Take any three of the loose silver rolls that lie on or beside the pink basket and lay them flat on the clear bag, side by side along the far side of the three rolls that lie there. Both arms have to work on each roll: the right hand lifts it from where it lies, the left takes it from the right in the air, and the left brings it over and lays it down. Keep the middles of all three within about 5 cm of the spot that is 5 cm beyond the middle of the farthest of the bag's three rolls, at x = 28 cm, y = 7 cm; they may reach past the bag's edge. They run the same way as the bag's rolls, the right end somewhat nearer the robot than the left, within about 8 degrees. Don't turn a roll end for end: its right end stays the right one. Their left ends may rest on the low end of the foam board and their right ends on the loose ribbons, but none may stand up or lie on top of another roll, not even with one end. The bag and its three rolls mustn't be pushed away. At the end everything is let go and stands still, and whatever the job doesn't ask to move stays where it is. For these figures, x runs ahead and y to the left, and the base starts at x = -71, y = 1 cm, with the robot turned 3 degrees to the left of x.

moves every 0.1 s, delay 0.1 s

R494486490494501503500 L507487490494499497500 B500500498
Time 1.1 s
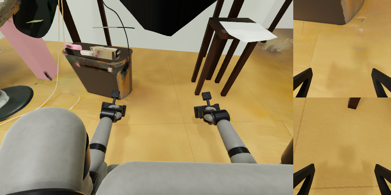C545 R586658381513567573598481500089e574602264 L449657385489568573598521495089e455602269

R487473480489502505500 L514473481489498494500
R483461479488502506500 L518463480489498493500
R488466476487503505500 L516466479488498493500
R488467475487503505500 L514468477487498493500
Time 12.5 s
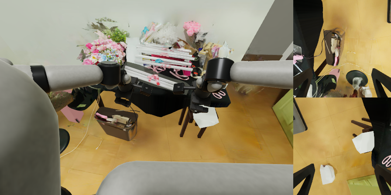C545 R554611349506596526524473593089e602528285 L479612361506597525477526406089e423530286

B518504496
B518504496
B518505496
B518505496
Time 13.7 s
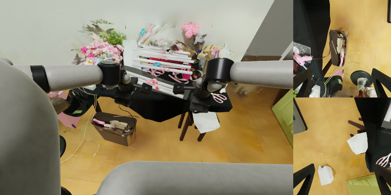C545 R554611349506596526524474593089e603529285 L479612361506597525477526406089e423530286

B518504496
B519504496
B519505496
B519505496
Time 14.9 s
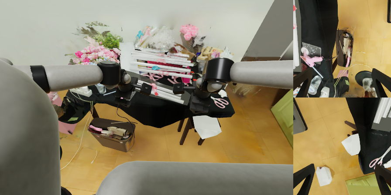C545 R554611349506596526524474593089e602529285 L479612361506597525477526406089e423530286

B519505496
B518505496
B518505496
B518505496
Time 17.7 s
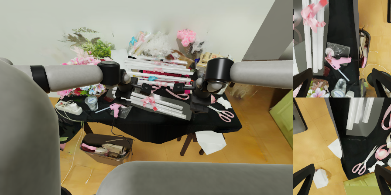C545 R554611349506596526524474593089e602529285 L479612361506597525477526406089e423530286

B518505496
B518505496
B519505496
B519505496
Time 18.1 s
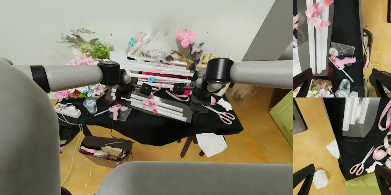C545 R554611349506596526524474593089e602529285 L479612361506597525477526406089e423530286

B519505496
B519505496
B518505496
B518505496
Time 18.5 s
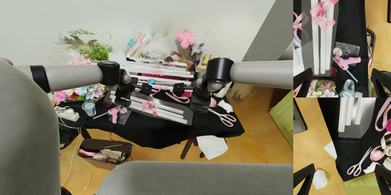C545 R554611349506596526524474593089e602529285 L479612361506597525477526406089e423530286

B518505496
B518505496
B518505496
B518505496
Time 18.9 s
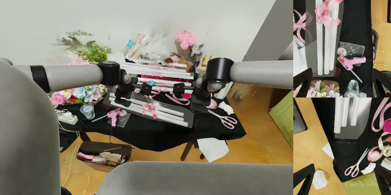C545 R554611349506596526524474593089e603529285 L479612361506597525477526406089e423530286

B519505496
B519504496
B519504496
B519505496
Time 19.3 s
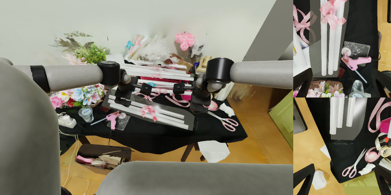C545 R554611349506596526524474593089e602529285 L479612361506597525477526406089e423530286

B518505496
B518505496
B518505496
B518505496
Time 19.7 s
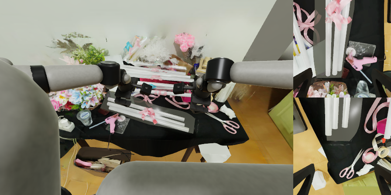C545 R554611349506596526524474593089e602529285 L479612361506597525477526406089e423530286

B518505496
B518505496
B518505496
B519505496
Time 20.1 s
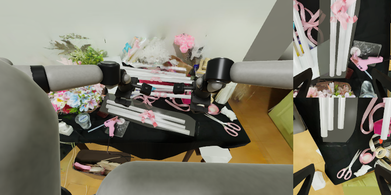C545 R554611349506596526524474593089e602529285 L479612361506597525477526406089e423530286

B519505496
B519505496
B519505496
B518505496
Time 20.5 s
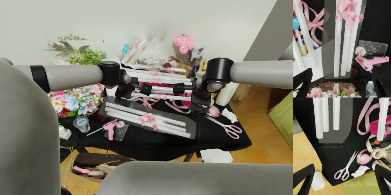C545 R554611349506596526524474593089e602529285 L479612361506597525477526406089e423530286

B518505496
B518505496
B518505496
B518505496
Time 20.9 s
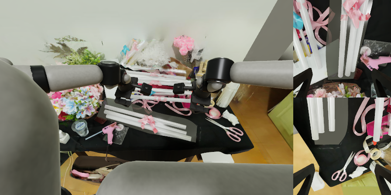C545 R554611349506596526524474593089e602529285 L479612361506597525477526406089e423530286

B518505496
B518505496
B518505496
B519505496
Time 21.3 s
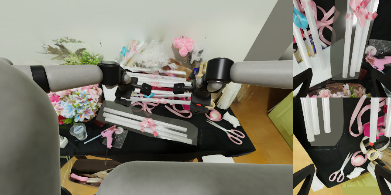C545 R554611349506596526524474593089e602529285 L479612361506597525477526406089e423530286

B519505496
B519505496
B518505496
B518505496
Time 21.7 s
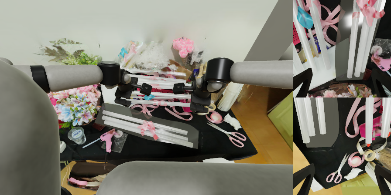C545 R554611349506596526524474593089e603529285 L479612361506597525477526406089e423530286

B518504496
B518504496
B518505496
B518505496
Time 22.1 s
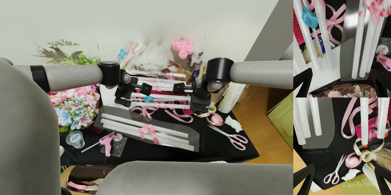C545 R554611349506596526524474593089e602529285 L479612361506597525477526406089e423530286

B519505496
B519505496
B519505496
B518505496
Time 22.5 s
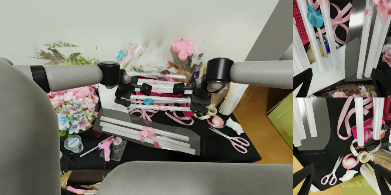C545 R554611349506596526524474593089e602529285 L479612361506597525477526406089e423530286

B518504496
B518504496
B518504496
B519504496
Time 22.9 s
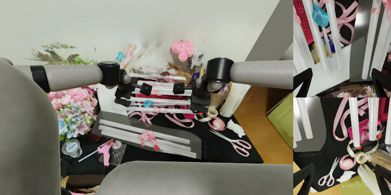C545 R554611349506596526524474593089e602529285 L479612361506597525477526406089e423530286

B519504496
B519504496
B519504496
B518504496
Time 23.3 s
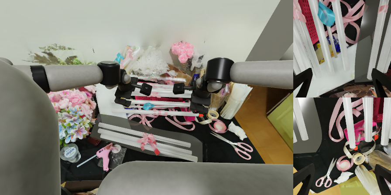C545 R554611349506596526524474593089e603529285 L479612361506597525477526406089e423530286

B518504496
B514503497
B509502498
hold
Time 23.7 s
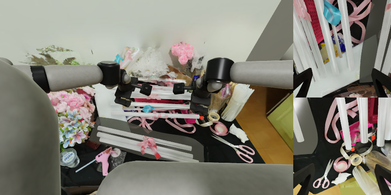C545 R554611349506596526524474593089e603529285 L479612361506597525477526406089e423530286

hold
hold
hold
hold
R494512504501497500461 L495503500499500501465
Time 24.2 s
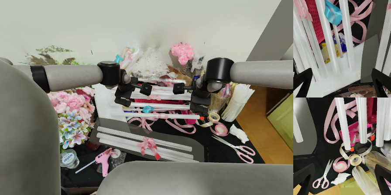C545 R554611349506596526524474593089e602529285 L479612361506597525477526406089e423530286

R487525508501495500461 L490506499499499501465
R482534507499495500476 L486509499499499501479
R480533507499494500500 L485511499498499501500
R480531509500494500500 L484511500498498502500
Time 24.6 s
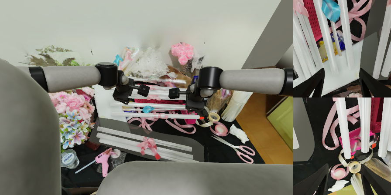C545 R550620353505596526519473594048e599534289 L476614361505597524478524406053e422531286

R487520505500496500500 L490507499
R487520504500496500500 L490507499
R487522507500496500500 L488509499499499501500
R486524506500496500500 L485510499
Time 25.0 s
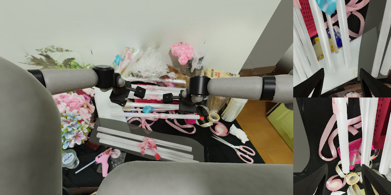C545 R544629356504596528513472595050e594540293 L471617361503598522479522405054e422531285

R487521501499496500500 L489507500499499501500
R491514501 L493505501
R493511502500498500500 L494503501500499501500
R494510502 L496502501
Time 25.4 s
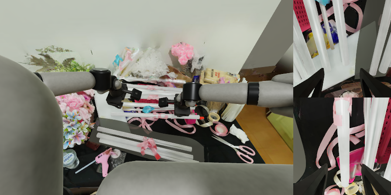C545 R541637358503596528509472596050e590545295 L467621361502598520480520404054e421532285

R495509501499498500500 L496502501
R495508501 L495502501
R496506501 L496501501
R495507500500498501500 L496501501
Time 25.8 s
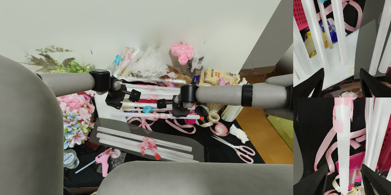C545 R539640359503596527508473596050e588547296 L466622361501598520481520404054e421533285

R495507501 L496501501500499501500
R498505501 L497501501
R499502500
hold
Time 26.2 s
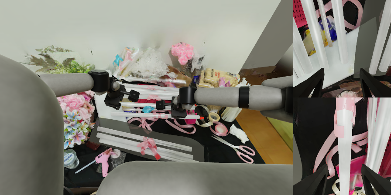C545 R538642359502596527507473596050e587549297 L464622361501598520481520404054e421533284

hold
hold
R499508503500499500490
R499515504500499499490
R499517503499500499495
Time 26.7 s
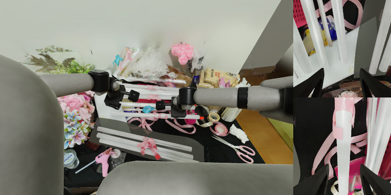C545 R538644360502596528506472596042e586550297 L464623361500598520481520404054e421533284

R497510501
R498507500
R499507501
R500508501
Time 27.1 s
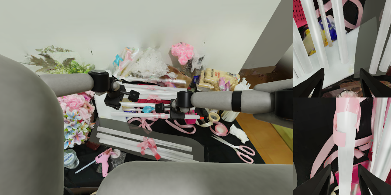C545 R538649361503596527505473596039e584553298 L464623361500598520481520404054e421533284

R499507501
R499506502
R499506503
R499505502
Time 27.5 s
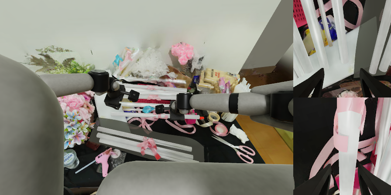C545 R538652361503596527505473596039e583555298 L464623361500598520481520404054e421533284

R499502501
hold
hold
hold
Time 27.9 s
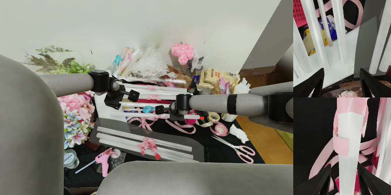C545 R538654362503596526505473596039e582556298 L464623361500598520481520404054e421533284

R500499500500500501461
R500499500500500501461
R501499500500500500476
R501499500500500500480
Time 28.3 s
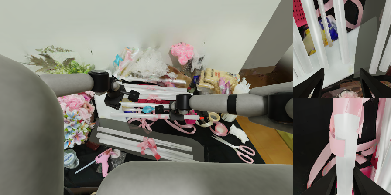C545 R537654362502596527505473596021e582556298 L464623361500598520481520404054e421533284

R501499500500500500480
R501499500500500500480
R501488494
R500477489
R495469487500504500490
R494470488500507500490
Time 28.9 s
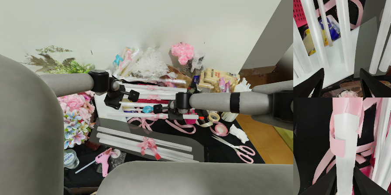C545 R534648359500596526505474596021e584554297 L464623361500598520481520404054e421533284

R491476489500506501490
R490478492500506501490 L500505503
R493482494500506500490 L500511504
R491485494500505501490 L502513503
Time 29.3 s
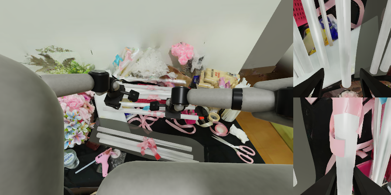C545 R530640354501597525513475596021e585552298 L463624362500598520482520404054e421534285

R490487494500504501490 L503510503
R492492495 L503504503
R494497496 L502504503
R496498498 L502506503501501499500
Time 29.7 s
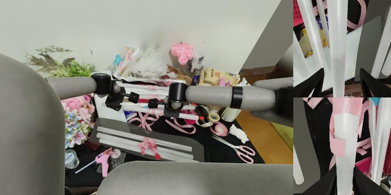C545 R528636353502597525518475595021e585552298 L463628363499598520483519403054e422537286

R496497498 L502507503
R496497498 L503506502
R496498499 L503506503
R498498500 L503506503
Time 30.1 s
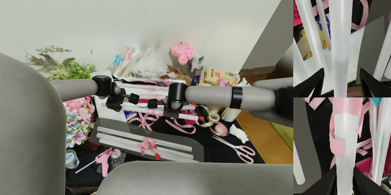C545 R527636353502597525518475595021e584552298 L463631364499598520483520404054e423539287

L502505502
L503502501
L502499501
L502498501
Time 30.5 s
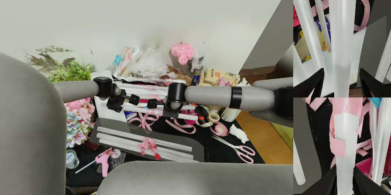C545 R527636353502597525518475595021e584552298 L464633364500598520482520404054e424540288

L502498501
L502498501
L501499501
hold
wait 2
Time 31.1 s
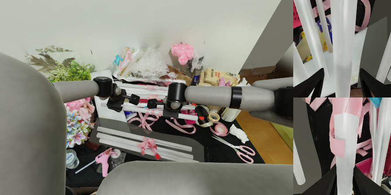C545 R527636353502597525518475595021e584552298 L464632365500598520482520404054e424540288

hold
L501499500500499499460
L500499500500499499460
L500499499500500500460
L500499499500500500480
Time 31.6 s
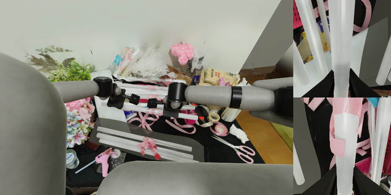C545 R527635353502597526518474595021e584552298 L464632365501598521482521404020e424540288

L500499499500500500480
L499499499500500500481
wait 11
R500499500500500500530
R500499500500500500530
R500499500500500500526
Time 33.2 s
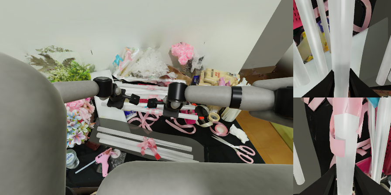C545 R527636353502597526518474595034e584552298 L464632365501598521482521404020e424540288

R500499500500500500506
hold
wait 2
R500490498
R500481496
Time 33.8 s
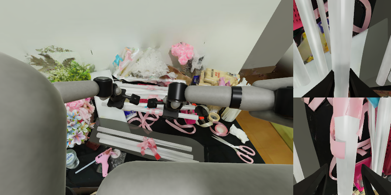C545 R527635353501597526518475595049e584552298 L465632365501598521482521404020e424540288

R507484508502499499500 L498509493
R518494521504499497500 L497519487500501502490
R523506528505499496500 L494529479499501503490
R524512528505499496500 L494532477499501503490
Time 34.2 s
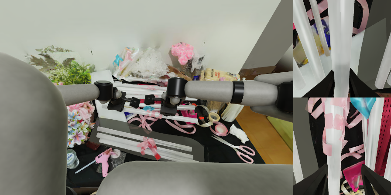C545 R524630356498596528514472595049e584549299 L464637362500598521480521404020e423542287

R518512522504500496500 L493525483
R513510520503499497500 L493521485501500502490
R507509517503498498500 L493518488501500503490
R507509515503499498500 L492517488
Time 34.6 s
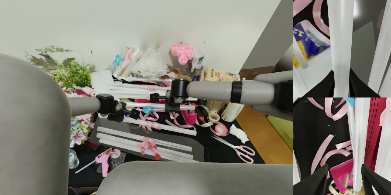C545 R530635365502594533512467594049e583549299 L463647355499598521478521405020e423546286

R507508513503499499500 L494514490500500502490
R505505509 L496509494
R506504509502500498500 L496507496
R506504510 L496506497
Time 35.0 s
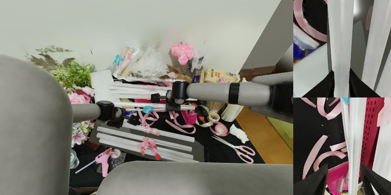C545 R532637368502594535510465593049e582550300 L462652351497598521477520405020e423548285

R505504509502499499500 L496505497
R505504508 L497505497
R507504509 L497505497
R507504508502500498500 L497505497
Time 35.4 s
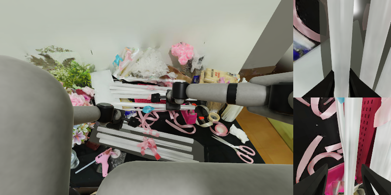C545 R532639371502593536508464593049e581551300 L461654350497598521477520405020e423549285

R504502506 L497504497
R504501504 L497502499
R504500503 L498500500
R505500503 L498499501
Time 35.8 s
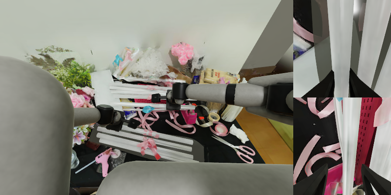C545 R533640372502593537507463593049e580551300 L461656349497598521478520405020e423550284

R505500503
R505500503
R503500501
R502499501
R501499501
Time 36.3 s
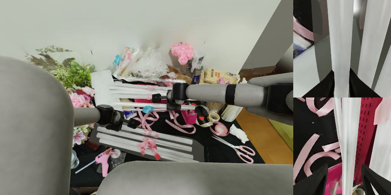C545 R534640372503593537507463592049e580551300 L460656349496598521478520405020e423550284

R501499501
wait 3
R501501502500500500492 L500499500500501500514
R501504504500500500492 L500499500500501500511
R500507505500500500495 L501493499500500500509
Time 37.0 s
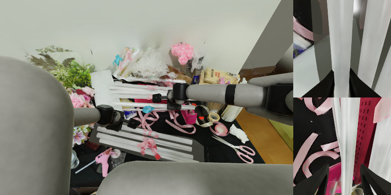C545 R535641373504592538507462592044e580552300 L460656349496598522477520405025e423550284

R497507505 L501486499
R497507504 L503473501
R497506504 L499463506
R498505503499501500500 L498467505
